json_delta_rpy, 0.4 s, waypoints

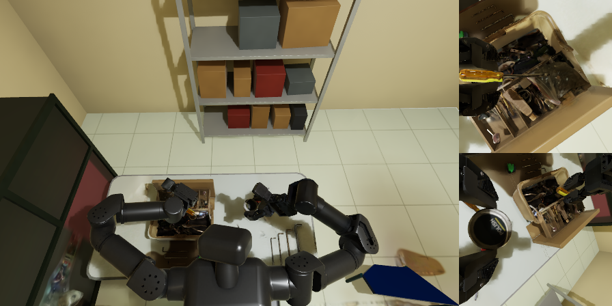R 357 -95 274, 32 56 -77, 87 -50 0, 68. L 375 222 198, 10 18 -98, 86 -51 0, 19. Camera -112 -24 1392, 57 2 -82, 0 -100 -2

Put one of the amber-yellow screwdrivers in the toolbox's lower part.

{"right": {"position": {"x": 0.1, "y": 0.0, "z": 0.2}, "rotation": {"roll": 0.0, "pitch": 0.0, "yaw": 0.1}, "grip": 0.69}, "left": {"position": {"x": -37.3, "y": 67.5, "z": -39.1}, "rotation": {"roll": 0.0, "pitch": -0.2, "yaw": 16.0}, "grip": 0.00}}
